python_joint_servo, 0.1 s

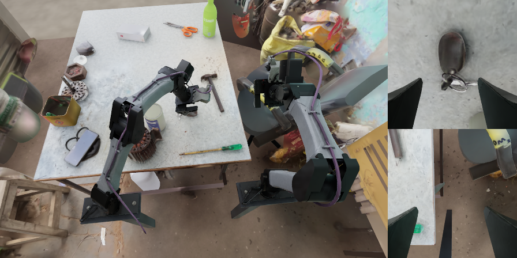R joints -6 69 63 -44 -4 -5, 307 -333 199, 65 0 -76, 0 -100 1, 86. L joints -36 140 127 -61 18 63, 411 -19 59, 3 -40 -92, -98 18 -11, 72. Camera -158 -12 861, 48 -3 -87, -9 -100 -2
right.servo_j([-0.107, 1.212, 1.105, -0.760, -0.066, -0.085])
right.gripper.move(0.086)
left.servo_j([-0.632, 2.438, 2.211, -1.065, 0.306, 1.094])
left.gripper.move(0.072)

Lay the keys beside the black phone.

right.gripper.move(0.087)
left.servo_j([-0.639, 2.457, 2.230, -1.067, 0.308, 1.101])
